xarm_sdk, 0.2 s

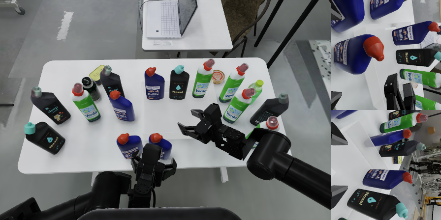R 473 -110 167, 63 63 -45, 71 -71 0, 70. L 340 2 160, 73 -19 -65, -25 -97 0, 107. Camera 146 -7 851, 47 -3 -88, -2 -100 2
right.set_servo_cartesian([473.1, -109.9, 167.5, -179.9, -63.0, 44.8])
right.set_gripper_position(558)
left.set_servo_cartesian([339.8, 2.4, 159.6, 179.8, -49.2, -14.5])
left.set_gripper_position(850)

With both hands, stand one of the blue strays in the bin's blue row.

right.set_servo_cartesian([442.3, -116.0, 148.4, -180.8, -63.3, 54.1])
right.set_gripper_position(553)
left.set_servo_cartesian([341.2, 2.5, 159.6, 179.6, -49.3, -14.2])
left.set_gripper_position(847)
